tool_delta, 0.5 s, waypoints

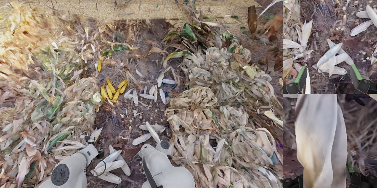R 128 1286 275, -12 99 -2, 75 8 -66, 65. L -293 865 219, 1 88 47, 100 2 -6, 90. Camera 1547, 0 79 61, 100 0 0

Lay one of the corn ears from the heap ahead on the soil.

R445532533494502539460 L500500500500500500501
